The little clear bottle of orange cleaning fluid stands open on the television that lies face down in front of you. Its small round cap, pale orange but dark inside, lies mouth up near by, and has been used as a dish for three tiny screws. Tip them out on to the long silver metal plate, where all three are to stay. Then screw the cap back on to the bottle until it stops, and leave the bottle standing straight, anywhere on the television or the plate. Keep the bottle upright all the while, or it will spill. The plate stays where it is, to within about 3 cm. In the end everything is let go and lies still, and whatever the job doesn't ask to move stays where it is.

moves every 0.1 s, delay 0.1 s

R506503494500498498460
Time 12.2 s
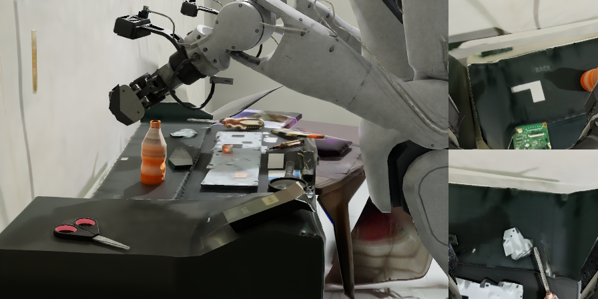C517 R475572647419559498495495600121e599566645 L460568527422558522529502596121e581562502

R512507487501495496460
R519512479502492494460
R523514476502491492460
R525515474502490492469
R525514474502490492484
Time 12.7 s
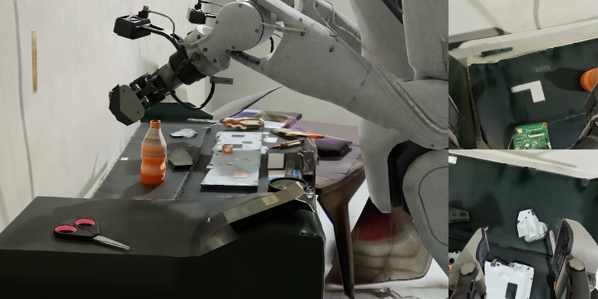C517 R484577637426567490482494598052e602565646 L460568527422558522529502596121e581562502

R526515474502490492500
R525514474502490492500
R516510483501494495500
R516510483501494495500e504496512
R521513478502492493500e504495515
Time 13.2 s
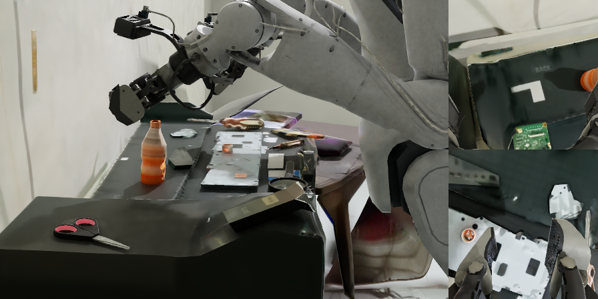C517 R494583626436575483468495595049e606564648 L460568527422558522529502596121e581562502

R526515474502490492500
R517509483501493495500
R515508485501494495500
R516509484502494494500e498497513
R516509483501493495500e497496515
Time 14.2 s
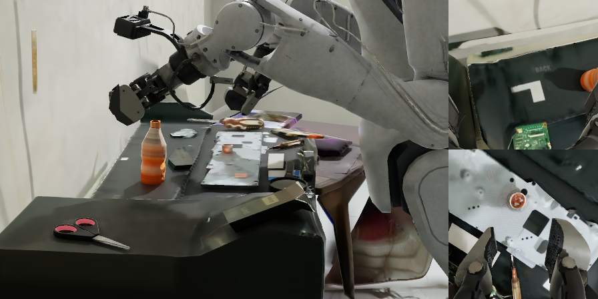C517 R508591611454585474450499586049e607562655 L460568527422558522529502596121e581562502

R505504497502498499500
R505503496501498498500
R505503495500498498500
R505503495500498499500e493495514
R504503497e494495514
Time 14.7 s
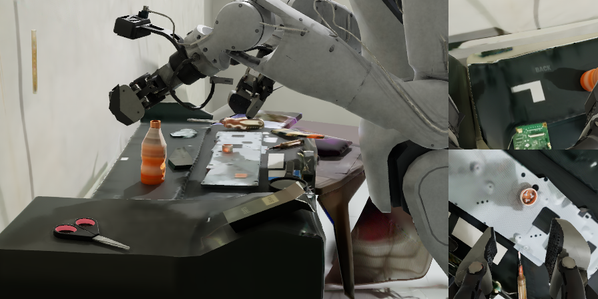C517 R511593609457586473447500585049e605561659 L460568527422558522529502596121e581562502

R501501501
hold
hold
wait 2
R497507500
R493512500
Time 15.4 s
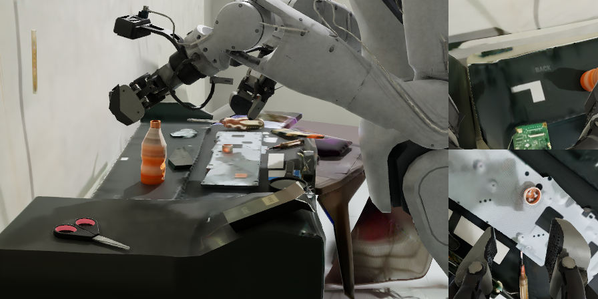C517 R510594609457586474446499584049e603560662 L460568527422558522529502596121e581562502

R488520499
R486522498e487500504
R488521498e487500506
R493512501
R495509500
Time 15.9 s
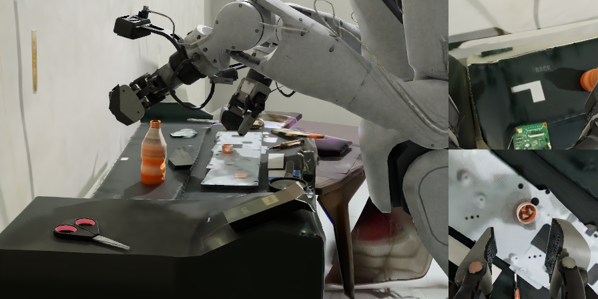C517 R505603608457587474446499584049e600560663 L460568527422558522529502596121e581562502

R494510498
R494511498
R495508498e492500503
R497504499e493499505
R497504500
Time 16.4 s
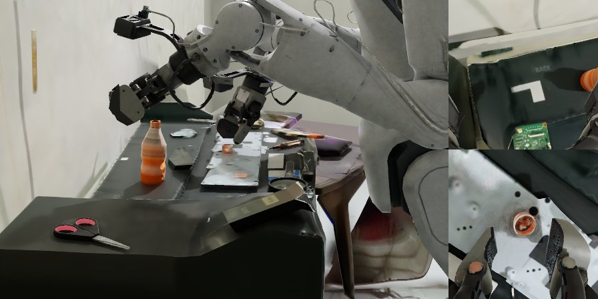C517 R503606608457586474446499584049e598560663 L460568527422558522529502596121e581562502

R497506498
R497507498
R496506497
R497504498
R498502498
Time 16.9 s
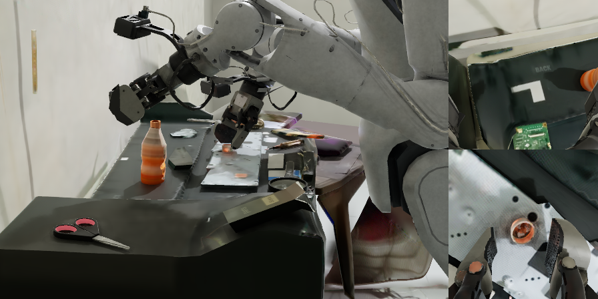C517 R502609607457587474446499584049e597560663 L460568527422558522529502596121e581562502

Re497499503
Re497499503
hold
hold
hold
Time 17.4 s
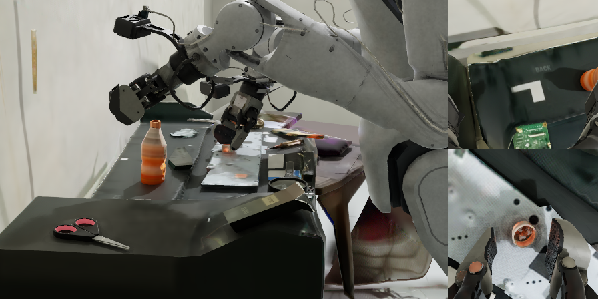C517 R502609607457587474446499584049e596560663 L460568527422558522529502596121e582562502

R500499501500500500465 L503500503501501501460
R500499502500500500465 L505500506502503502460
R500499502500500500476 L510500510503505503460
R500499501500500500491 L512500510504506504460
R500500500500500500491 L516501513505507505464
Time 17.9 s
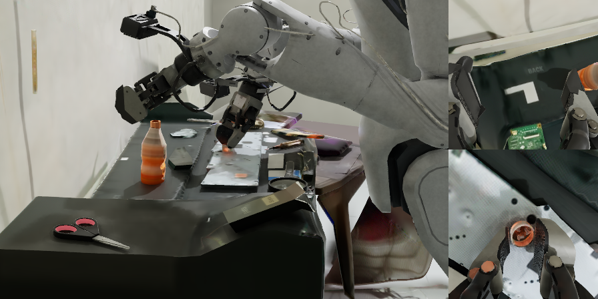C517 R501609607457586474446499584023e596560664 L463568531421553530536500593065e587561501

R500500500500500500491 L519501515505508506478
R500492500498500498490 L521502517506509506492
R500483500496500497490e493497508 L521502517506509506500
R497471499492501496490e490496510 L520502516506508506500
R497465499488501494490 L520501517506508506500
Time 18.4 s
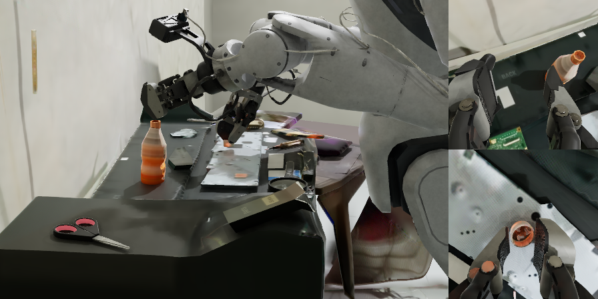C517 R503604606462587468446508584023e594560665 L472567541421538548550496587043e598558499

R495475501492501497490 L513502510503505503500
R495483499492502497490 L513504511503506503500
R499486493487501493490e490495509 L516501516505508506500
R496484492484502492490e488494512 L520503518506509505500
R494486497486502492490 L521503518506509505500
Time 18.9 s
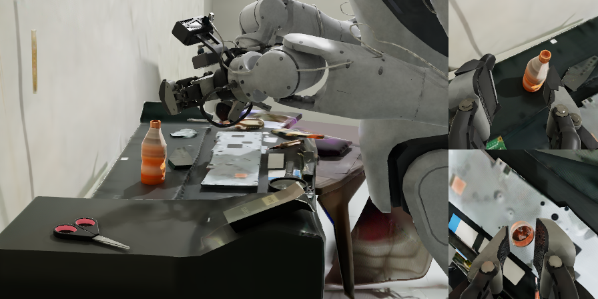C517 R502593602471581449450533580023e590559667 L480566548425526561561494579043e605555497

R495487495486502492490 L520503518506509506500
R496486493485502492490 L521504518506509506500
R497486492484502492490e491494509 L521503519506510506500
R496486492484502492490e491492513 L520503519505510505500
R497489496486502491490 L520503518505509505500
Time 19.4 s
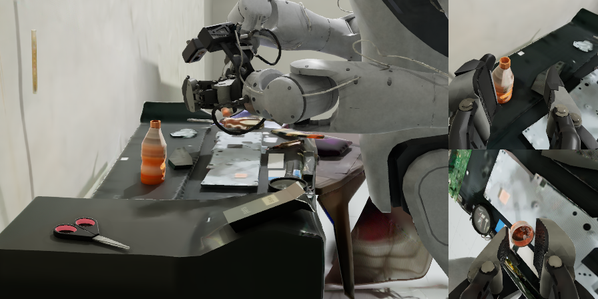C517 R501586598480568430458559569023e587558669 L489566557433511574573494568043e609552494

R497488493485502491490 L520502518506509506500
R496487492485502491490e493498503 L520503519506509506500
R496486491484502491490e493496505 L520503519506509506500e492498483
R497488494485502491490 L519502521506510506500e488499481
R498488493485501492490 L520504522505510506500
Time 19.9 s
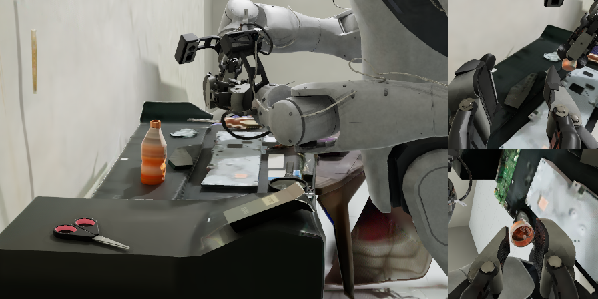C517 R500578594488546412473584548023e583557670 L500566567447493584585497553043e607552489

R497487492485501492490 L517504524505509506500
R497489492486502492490e496498502 L514505523505509505500
R498492494490501494490e496495507 L509503518504506504500e484504494
R500497497494500496490 L502505514502503502500e486504496
R499495497494501497490 L500506513
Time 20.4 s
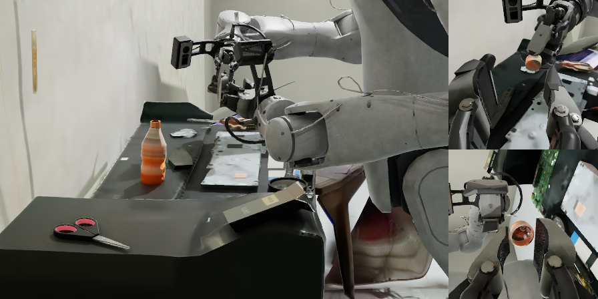C517 R500572590491528404484594529023e582557670 L506567577458483589590501543043e601554487

R499495496494501497490 L498505512500501501500
R499496497495500497490e497497504 L498503510
R499497497496500497490e496495507 L498503508
R499499499497500498490 L498502506
R500499499497500498490 L498502506
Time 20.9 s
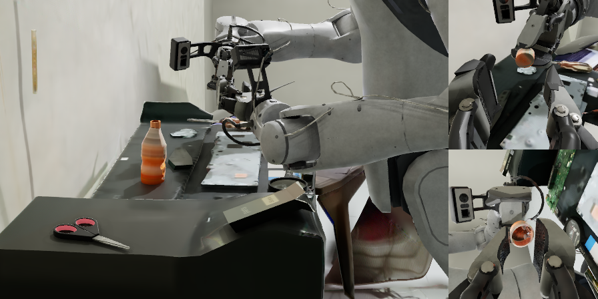C517 R499570589491520402488597521023e581556670 L505569581459483589591501542043e597555489

R500498498496500497490 L497503507
R500497497496500497490 L498503507e492503501
R499498498e499497504 L499502504e494501499
Re499497505
hold
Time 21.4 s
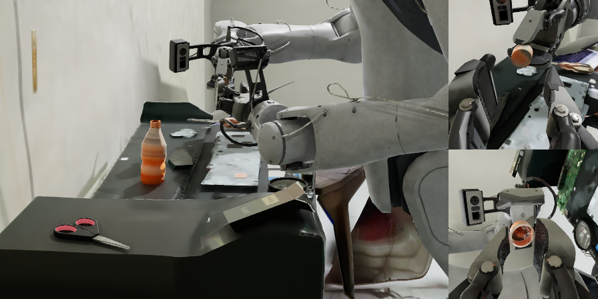C517 R499569588491516402491598516023e581556670 L504570583459483589591501542043e596556490

hold
hold
L497500505
L495499510
L496498508
L497498507
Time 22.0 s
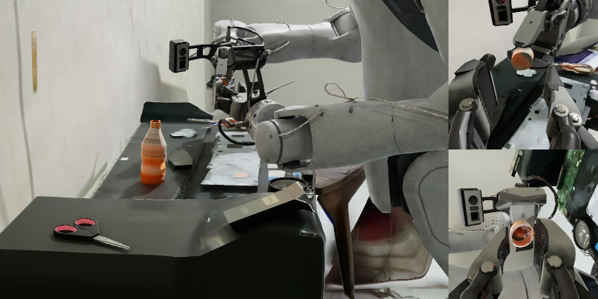C517 R499569588491516402491598516023e580556671 L502570586459483589591501542043e594557491

L497500507
L497499508
L498499506
L498499506
L497499507
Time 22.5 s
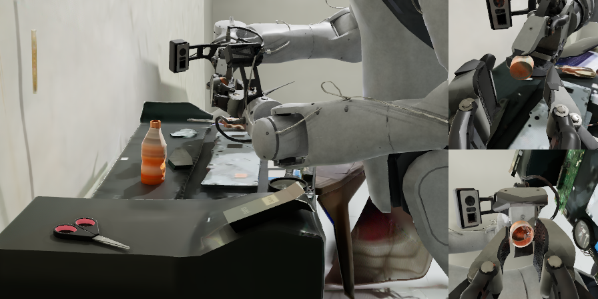C517 R499569588491516402491598516023e580556671 L501570588459483589591501542043e593558493

L497499507
L498499504
L499500502
hold
hold
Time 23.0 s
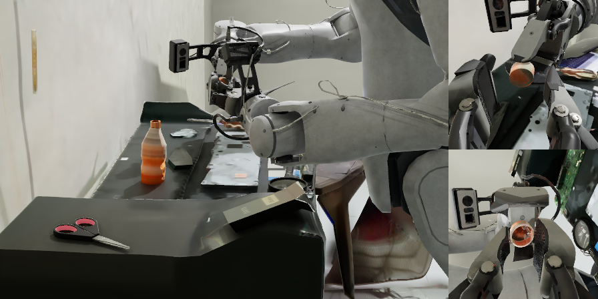C517 R499569588491516402491598516023e580556671 L500569590459483589591501542043e592559494

hold
L500501501500501500472
L500500500500501500472
L500499500500500500482
L500499500500500500491
L500499500501500500491
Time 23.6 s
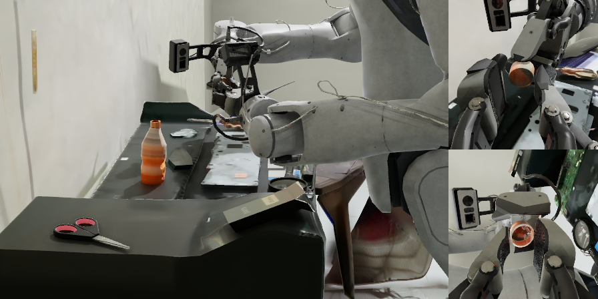C517 R499569588491516402491598516023e580556671 L500570590459483590591501542024e592559494

L500499500501500500491
hold
hold
hold
hold
R500500500500500500532
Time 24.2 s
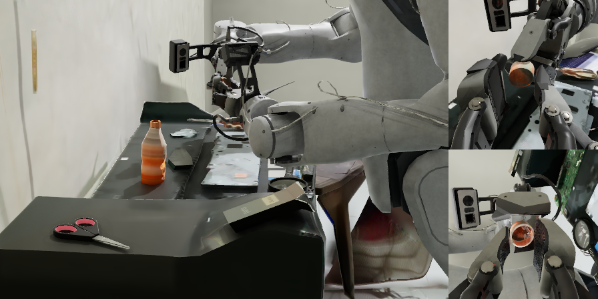C517 R499569588491516402491598516023e580556671 L500570590459483590591501542024e592559494

R500500500500500500532
R501500500500500500524
R501500500500500500506
hold
hold
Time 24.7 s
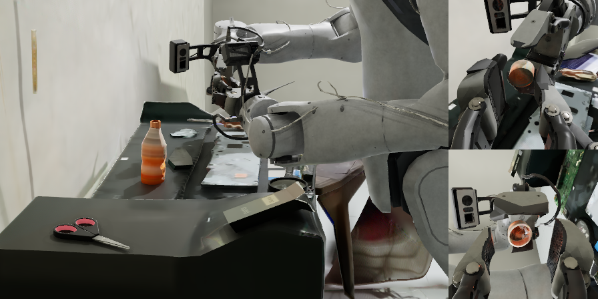C517 R499569588491516402491598517054e581555672 L500569590459482589591501542024e592559494

hold
R501499508
R501498517
R503496528 L503507500498501500490
R504496535500501501500 L505512499496501499490
R504497537e508483524 L505515499496501498490
R507501532503501505500e511481525 L509524499494501497490
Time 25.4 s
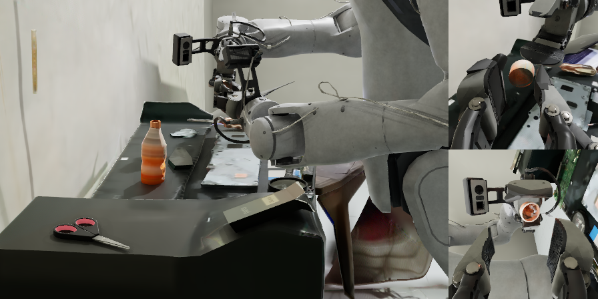C517 R501566601490514401490598515054e584552677 L501572590460486590591501541024e592558494

R510506529506501509500 L512533499491502496490
R512504525505501510500 L513536499490502495490
R513506519505502512500 L510536498488501495490
R514508514506502514500 L509538498485501494490
R512506508505501509500e516487512 L506527498489501495490
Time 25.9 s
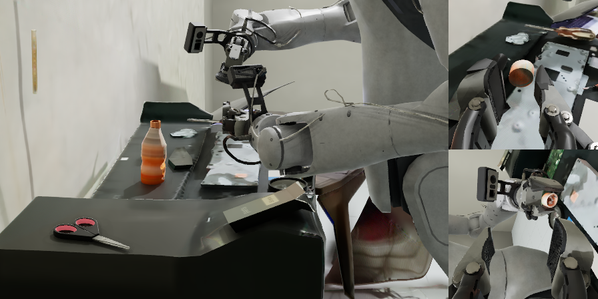C517 R505569612484521404470592525054e592545685 L506591589461508592592502539024e594558492

R512506509505501510500e517485511 L504523498489501495490
R515508511506501515500 L502529498485500494490
R517510513507502516500 L501525498484501493490
R517509513507503516500 L500519498484502493490
R517509513507502516500 L498509499484502494490
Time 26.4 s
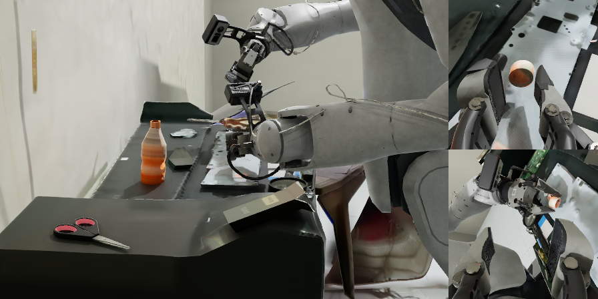C517 R511572618474525407448577536054e603540688 L508604588466537587593500536024e593558493

R518509512506502515500 L498503500484503495490
R513506509504502511500 L498498501484505495490e485505503
R510505505502502507500 L498498501484505496490e479505502
R504502502501501503500 L498497501484506497490
L499497501484507496490
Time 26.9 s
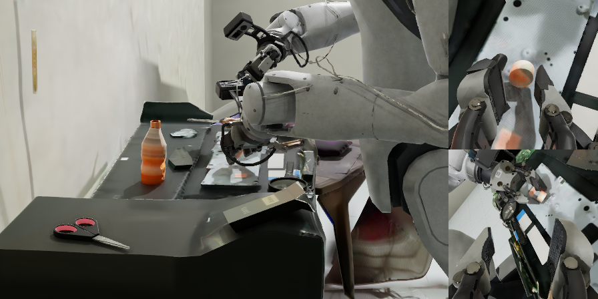C517 R517575622467527410436564542054e613538686 L509607587478565572596501528024e587560497

L498495503485507497490
Re501505496 L498495503485507497490e468504508
Re501505495 L499495502484507497490e464502506
L498495500483507497490
L499490500484508497490
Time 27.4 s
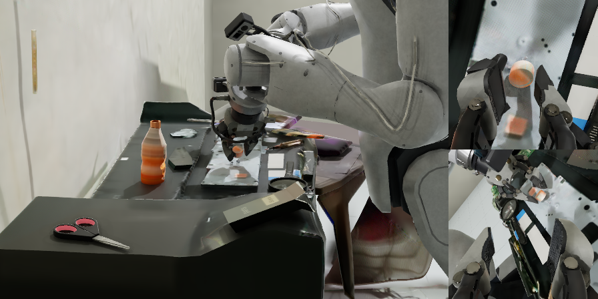C517 R517575622467527410436564542054e614539685 L509606586490584554598500517024e573562501

L500485500485508498490e456495505
L499484499488507499490e437484478
L498488496490507501490
L496492493491506502490
L498493496494504501490e457477485
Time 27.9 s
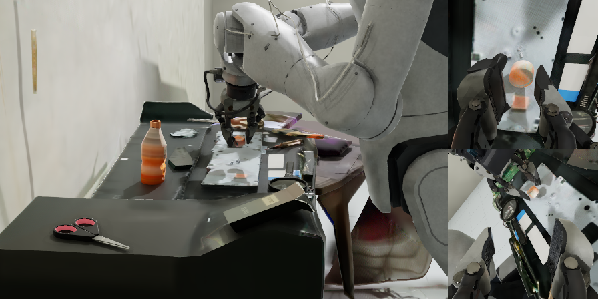C517 R516575622467527410436564542054e614539685 L510600585499594534600499506024e549556498

L498494496494504501490
L497496497496503501490
L498496498497502500490e480485496
L500495497496502500490e475481495
L498494497495503501490
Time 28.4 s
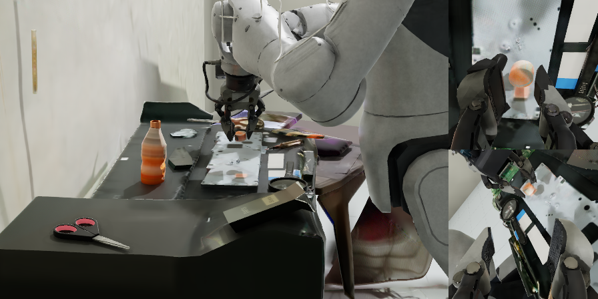C517 R516575622467527410436564542054e614539685 L510597584501596527600499501024e536548495

Re501504496 L498497498497502501490
Re501504496 L498499499
hold
hold
hold
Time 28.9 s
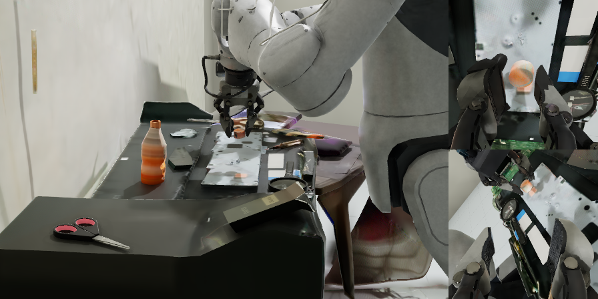C517 R516575622467527410436564542054e614540684 L510596584501597524600499500024e531544494

R501500500500500500526 L498497499
R501500500500500500526 L496493498500499500490
R496503496501500503517 L490484495499498500490e479478494
R492505492502500506500 L487477494498497500490e472469493
R483507483503502511500 L480471493498497501490
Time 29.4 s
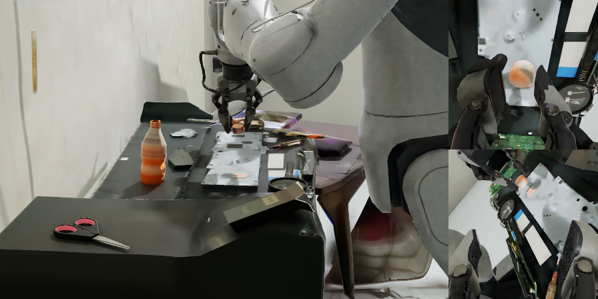C517 R515576621466527410433561544079e614543681 L507591582501597523600498503024e526538493

R477510477505502514500 L480469492498497501490
R484504481502501510500 L486479494e479468495
R483503481501502511500 L484480494497498501490e482470497
R479509478504502514500 L481478491496497500490
R483505481502502510500e493514481 L481481494498497501490
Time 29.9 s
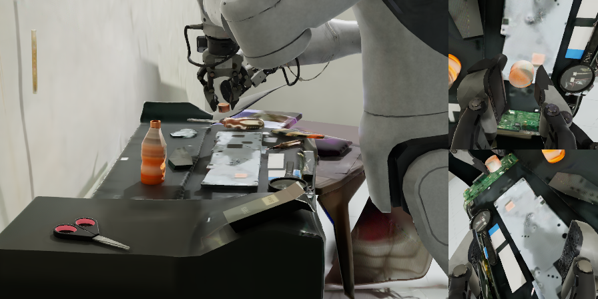C517 R506581611457527414423540550079e611553670 L499579579501598519600498508024e515524491

R482504481502502511500e492511484 L480485492497496500490e489474498
R479511478505501514500 L476485489496494499490e487468499
R485507480502501510500 L477487491497495501490
R483505480501502510500e491508487 L477492491497495501490
R479509478504502513500e487507489 L475494488495494499490
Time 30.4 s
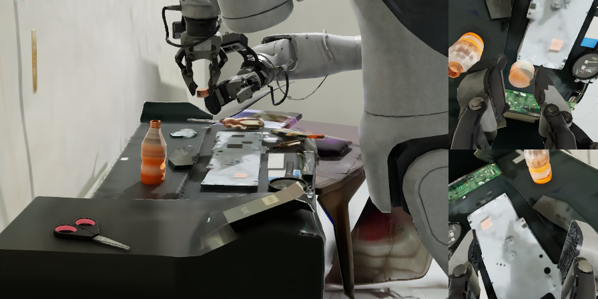C517 R497584603450523417419522554079e607560659 L491573575500599514599498515024e511513491

R484510479504500510500 L477494490496495499490e492476503
R483509478502501508500 L478496492497495500490e493477504
R480511476503501509500e482504498 L477499490496495500490
R478513472502501509500e477503502 L475500489495494500490
R489510483502499505500 L486500495497496500490
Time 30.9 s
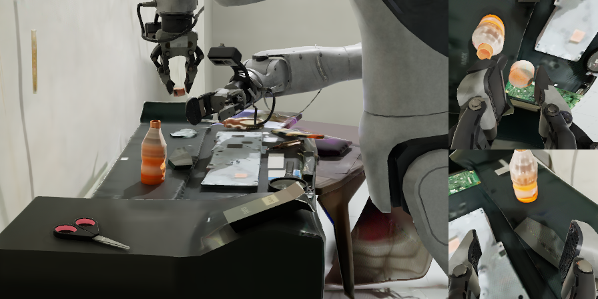C517 R486590591443518420419501558079e600563655 L478571569500600506597498526024e508504493

R491510484501499502500 L489500496499497500490e496482504
R488510483e483502499 L489500495498497499490e495477504
R488511481e482501500 L485498492497497500490
R491509485 L489499496498498500490
R492508489501500501500 L492500498
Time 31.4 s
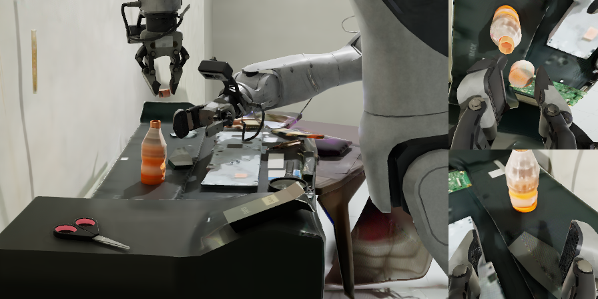C517 R482595585443518420418499558079e592564654 L473571567501600503595498530024e506499495

R494505491 L495500498499499500490e498482504
R496504492 L496500498e497478504
R496504493e492499502 L494499497498499501490
R496503494e492499503 L495500498
R498504495 L497500499
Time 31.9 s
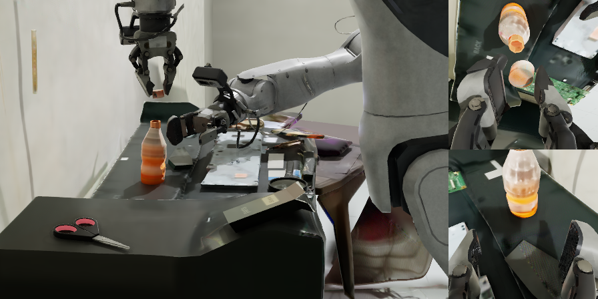C517 R478597580443518420418498558079e588565653 L470571566501600501595499532024e505492497

R497504495 L497500499e499483504
R497504494 L497500499500499500490e499479506
R498502496 L496498497
R499501498 L498499499
hold
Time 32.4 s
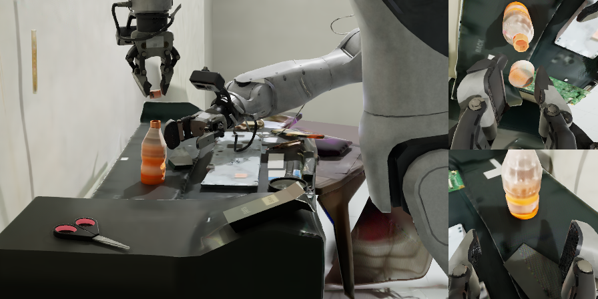C517 R477598579443518420418498558079e586565652 L469571565501600501594499533024e505488499

hold
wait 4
R496501493 L500502500500501500490
R492502487 L500503499500503500490
R486503478 L500506499499506500490
R483504475 L500507498499506500490e500491505
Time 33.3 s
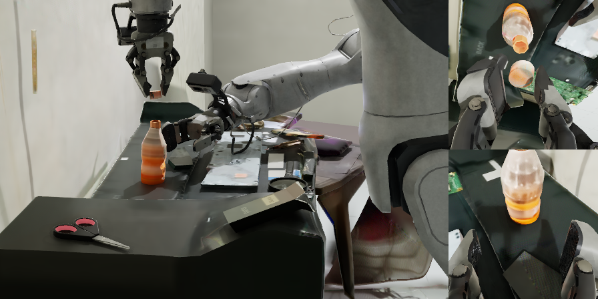C517 R475599575443518420418498558079e584565650 L469572566501600501595499530024e505488499

R486502479 L500506499500505500490e500489505
R489501484 L498502497499503501490
R490502486 L499502498500502500490
R491502487
R493501489 L499502499500501500490e500493503
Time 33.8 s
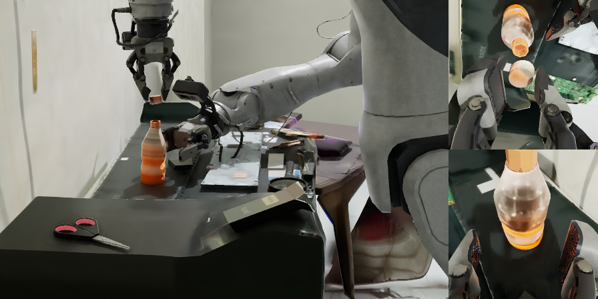C517 R469601566443518420418498558079e577565643 L469574565501600501597498524024e505485500

R495501493 L499502499e500491504
R496501494
R496501495
R496501494
R496501494
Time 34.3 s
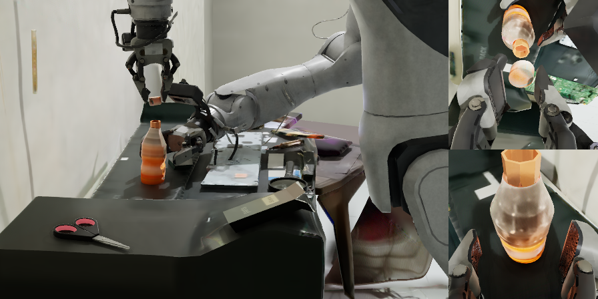C517 R467602563443518420418498558079e573565641 L469574565501600501597498523024e505483501

R496501494
R497500496 Le500492504
R498500498 Le500492504
hold
hold
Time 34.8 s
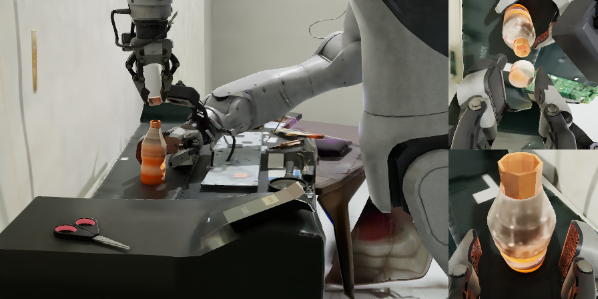C517 R465602561443518420418498558079e571565639 L469574565501600501597499523024e505482502

hold
hold
R501500500500500500460
R501500499500500500460
R501500500500500500467
R501500500500500500483
